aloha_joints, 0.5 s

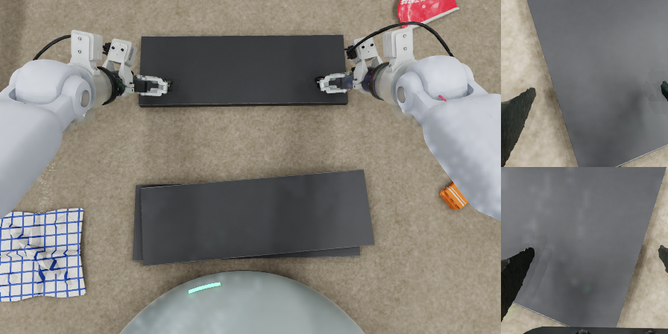R joints -29 66 -15 34 41 -23 -17, 610 -279 23, 49 25 -83, 24 -96 -14, 101. L joints 21 -75 31 -27 -49 22 14, 640 148 23, 45 -31 -84, -37 -92 14, 101. Camera 287 -38 732, 17 -3 -99, -9 -100 2
[0.359, -1.314, 0.543, -0.471, -0.861, 0.379, 0.251, 1.00, -0.514, 1.149, -0.258, 0.600, 0.715, -0.396, -0.295, 1.00]

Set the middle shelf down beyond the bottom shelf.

[0.374, -1.265, 0.528, -0.581, -0.873, 0.420, 0.219, 1.00, -0.539, 1.110, -0.241, 0.692, 0.730, -0.432, -0.276, 1.00]
